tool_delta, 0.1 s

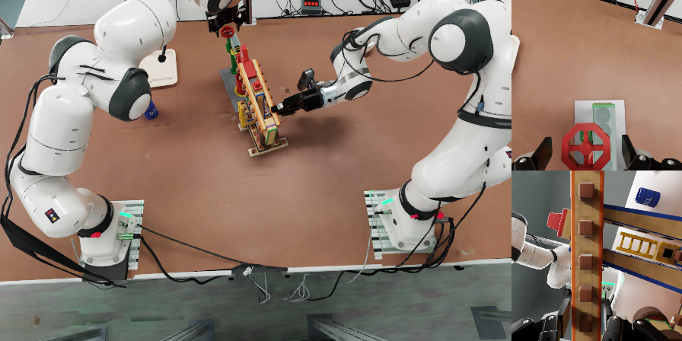R 56 843 584, -94 1 -33, -8 97 23, 41. L -113 784 900, -9 96 25, 94 0 35, 78. Camera 1030, -1 92 39, 100 1 0

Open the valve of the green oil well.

R500500500500500500499 L499499499500500500500
